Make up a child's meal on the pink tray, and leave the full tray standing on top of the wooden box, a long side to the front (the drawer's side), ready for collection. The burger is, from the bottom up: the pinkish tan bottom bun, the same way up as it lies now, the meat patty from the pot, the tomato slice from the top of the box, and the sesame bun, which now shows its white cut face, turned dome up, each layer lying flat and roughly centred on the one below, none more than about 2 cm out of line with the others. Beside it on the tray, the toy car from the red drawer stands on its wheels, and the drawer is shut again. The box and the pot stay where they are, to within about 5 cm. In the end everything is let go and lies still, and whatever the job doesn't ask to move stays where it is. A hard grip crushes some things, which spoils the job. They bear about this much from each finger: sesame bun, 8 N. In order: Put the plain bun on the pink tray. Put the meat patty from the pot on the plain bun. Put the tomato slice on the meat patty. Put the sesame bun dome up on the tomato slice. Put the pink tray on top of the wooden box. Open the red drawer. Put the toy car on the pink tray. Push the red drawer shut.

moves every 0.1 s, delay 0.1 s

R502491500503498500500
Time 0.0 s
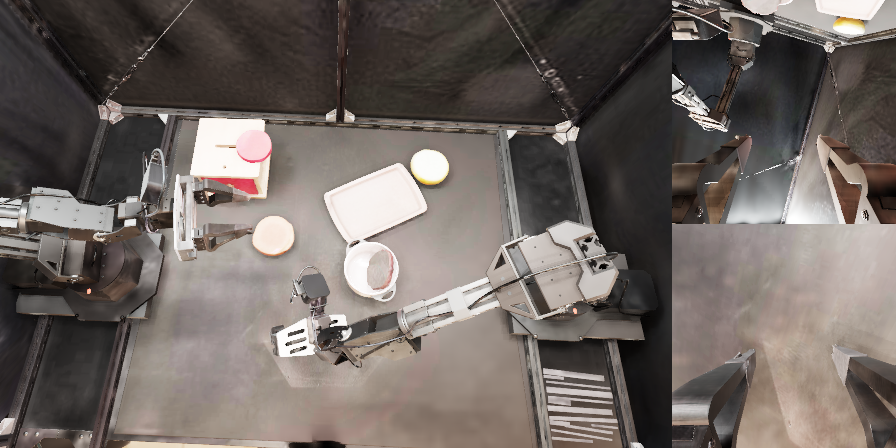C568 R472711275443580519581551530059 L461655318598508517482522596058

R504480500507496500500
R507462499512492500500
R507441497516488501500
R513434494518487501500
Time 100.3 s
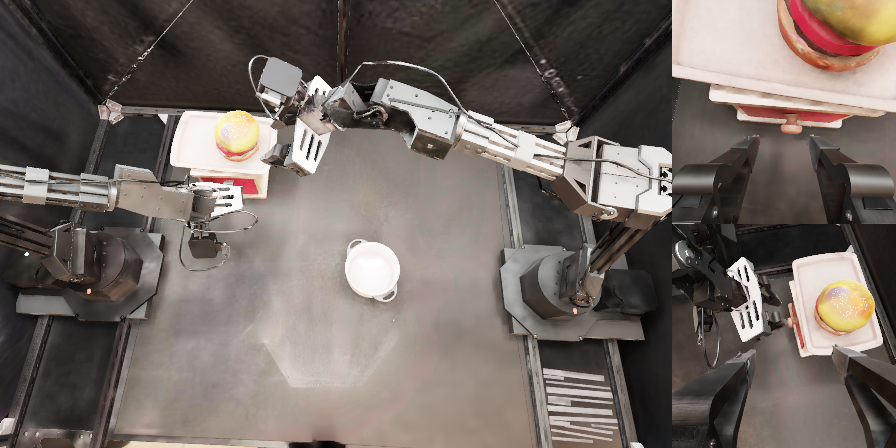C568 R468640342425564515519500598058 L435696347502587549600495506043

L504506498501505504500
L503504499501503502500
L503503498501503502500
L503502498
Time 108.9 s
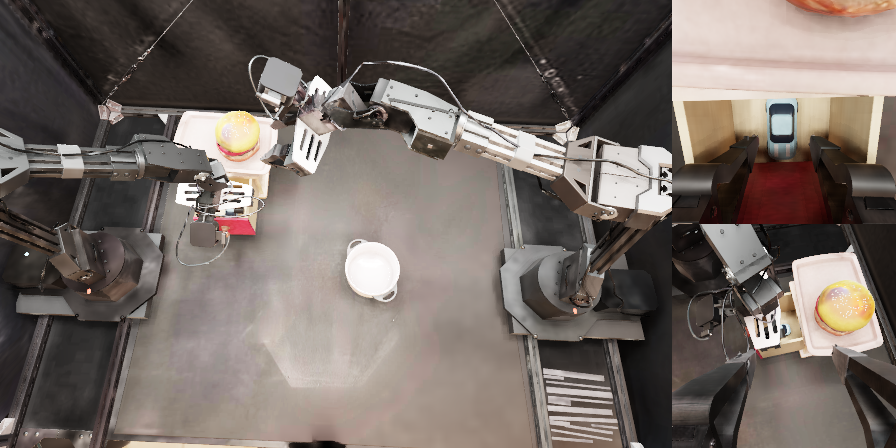C568 R468640342425564515519500598058 L438707341501600505600499496045

L494510501
L495511501
L495511501
L494510500
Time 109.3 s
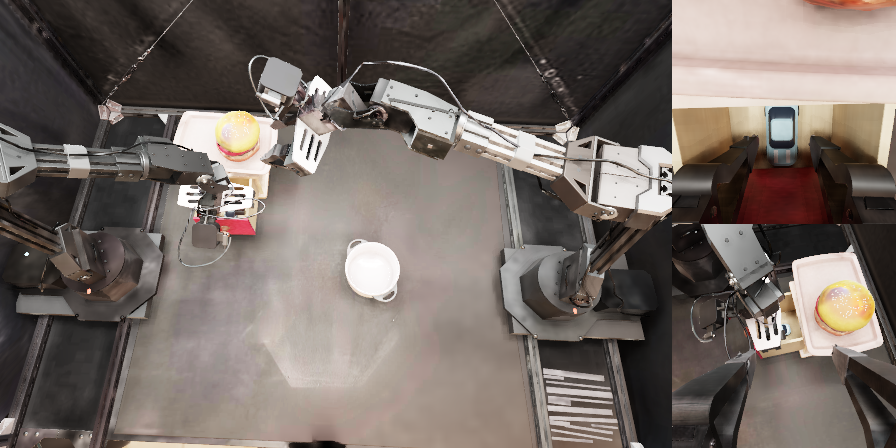C568 R468640342425564515519500598058 L438710341501600505600499496045

L495507500500498500495
L494504500500498501495
L494503500500498501490
L494503500499498501490
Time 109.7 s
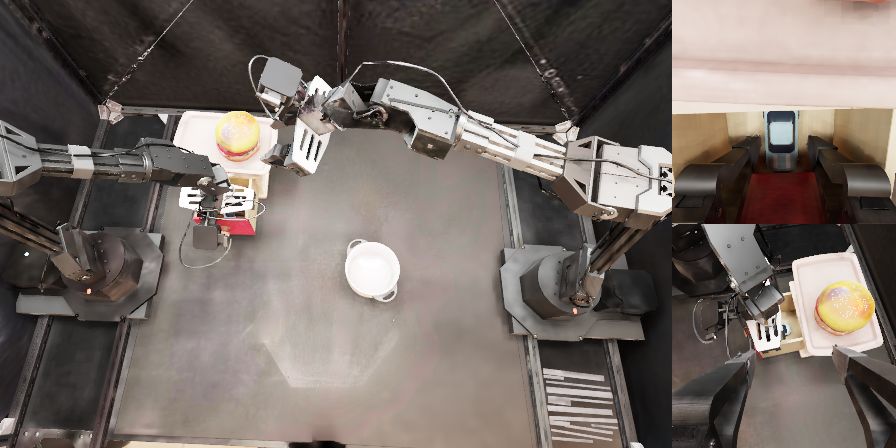C568 R468640342425564515519500598058 L438712341502600505600499496039

L495502499499498501490
L495502500499498501490
L496502500499498501490
L496502500500499500495
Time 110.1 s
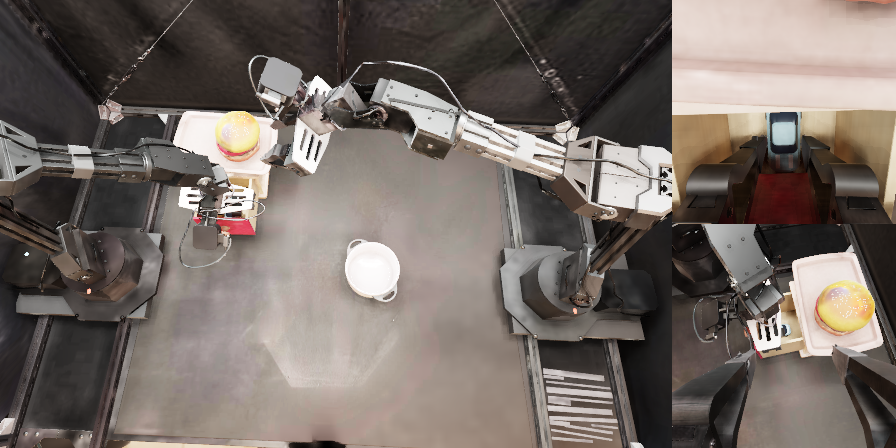C568 R468640342425564515519500598058 L438712341501600505600499496030

L497501500500499500495
L497501500500499500495
L497501500499499501505
L497501500
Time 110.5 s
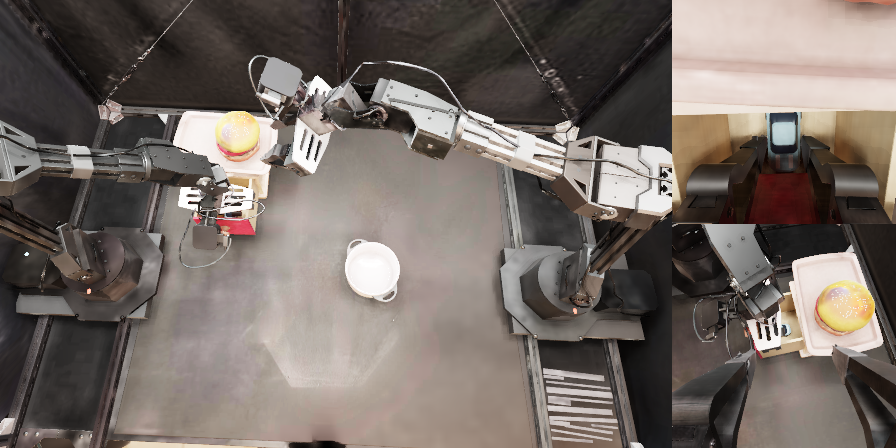C568 R468640342425564515519500598058 L437712341502600505600498497030

L497501500
L496502499
L496502500
L497501500
L497501500
L497494500
L497487500
L498472500
L502460501
L505449502501499498500
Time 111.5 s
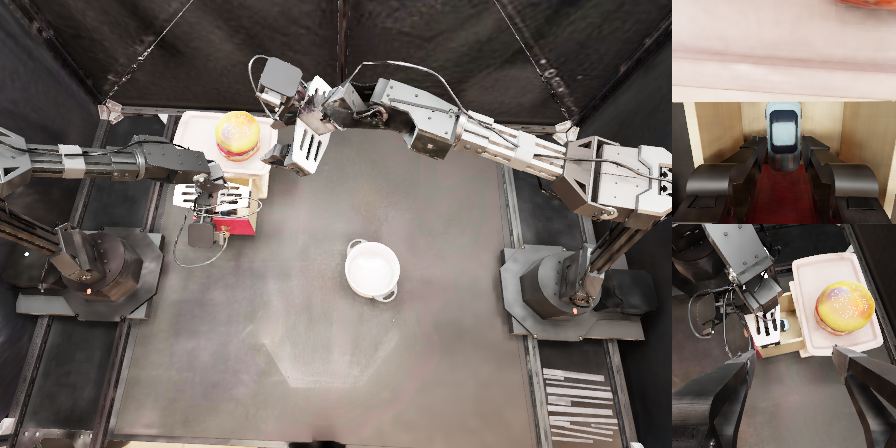C568 R468640342425564515519500598058 L435709340499600504600501498030

L505443502
L496444504
L488447506
L478459512501502498500
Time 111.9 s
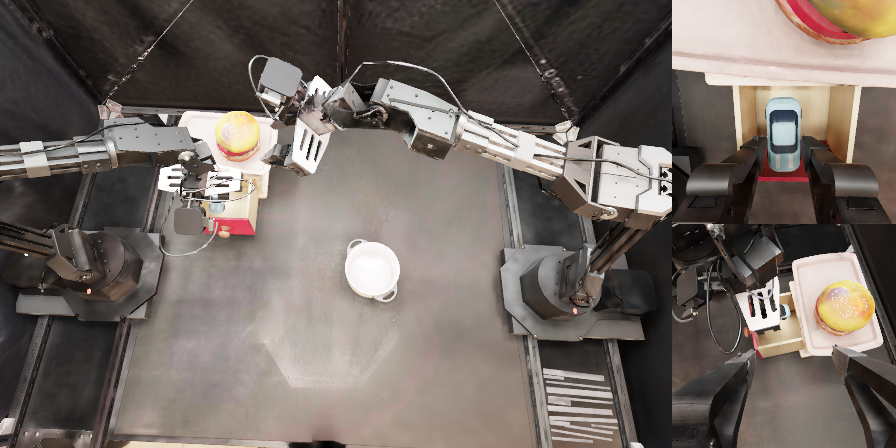C568 R468640342425564515519500598058 L434690341499600504600501499030

L473467517
L475476517501501499500
L481482524501501499500
L486486533501502499500
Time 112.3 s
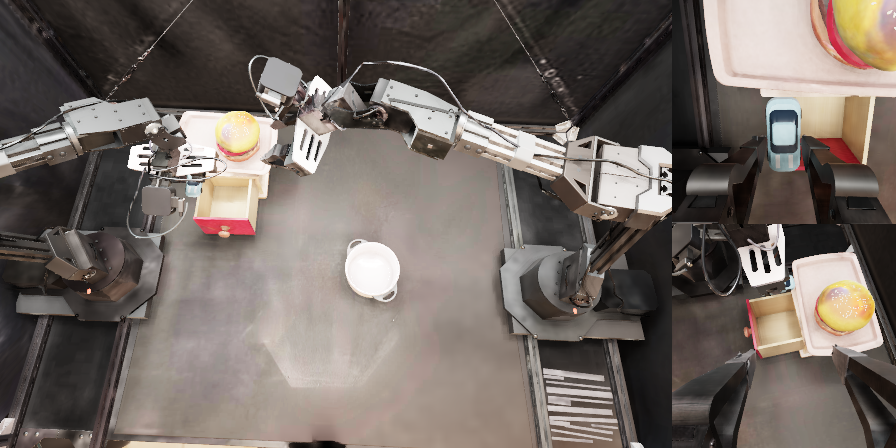C568 R468640342425564515519500598058 L424681346499600505600501497030

L489489534
L492493536500501499500
L495495539500502499500
L497496538
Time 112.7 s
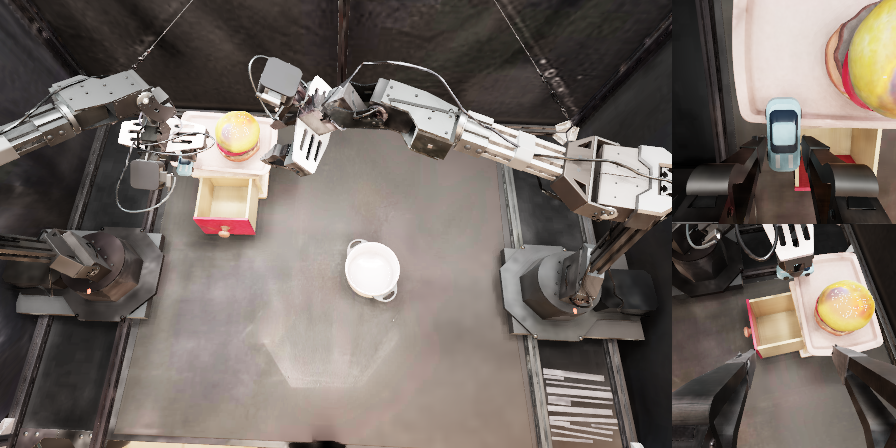C568 R468640342425564515519500598058 L420678358499600505600501495030

L498499539501502499500
L498502541
L498501532
L500509519
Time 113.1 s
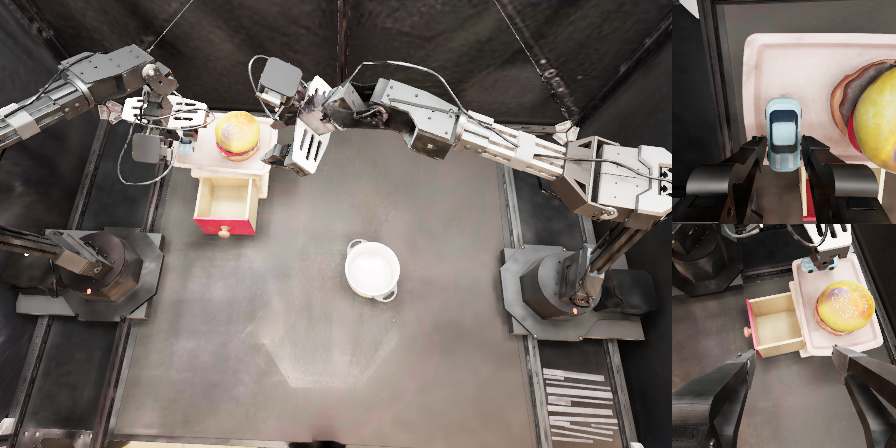C568 R468640342425564515519500598058 L418679370499600504600501493030

L502516509
L502518505
L500516502
L500509501
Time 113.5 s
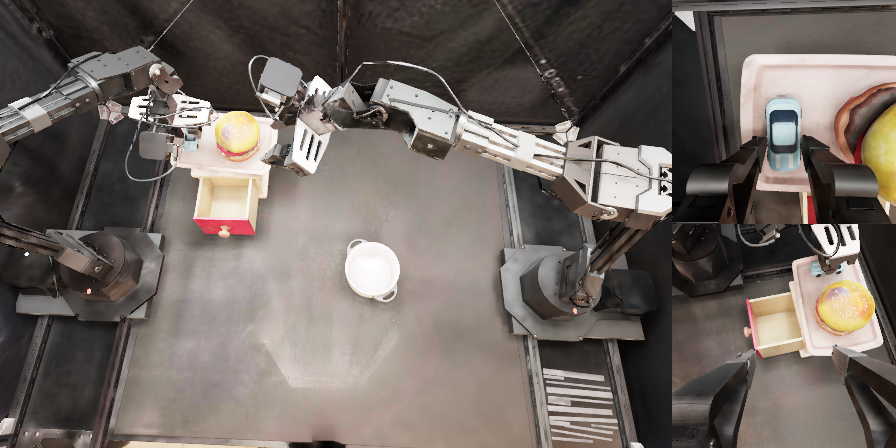C568 R468640342425564515519500598058 L419685374500600505600500493030

L500503500
L500500500500501499514
L499500500500501500509
hold
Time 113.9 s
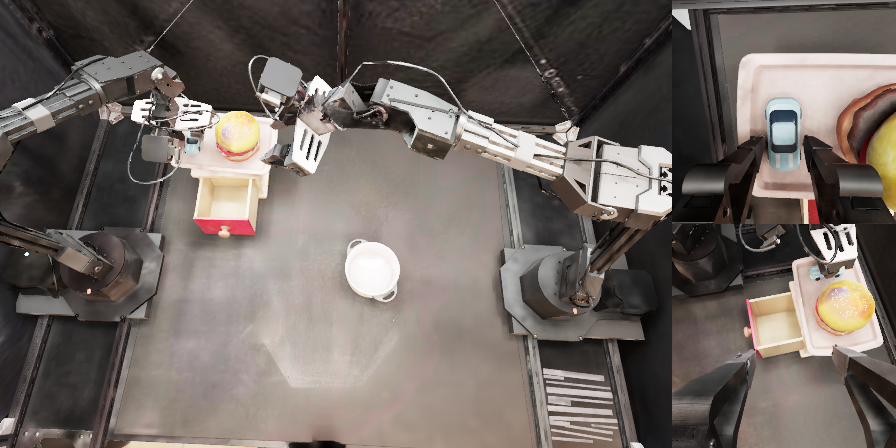C568 R468640342425564515519500598058 L419686374500600505600500493036

hold
hold
hold
L500493501
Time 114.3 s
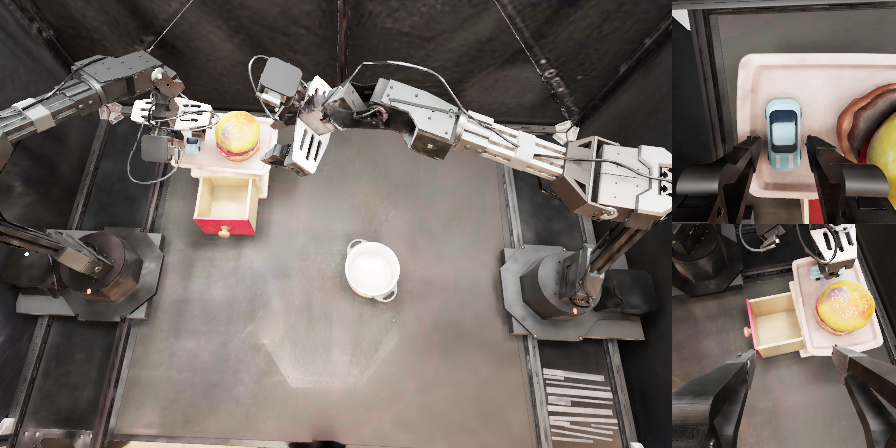C568 R468640342425564515519500598058 L419686374500600505600500493039

L500487501
L501476502
L502467503
L502475502
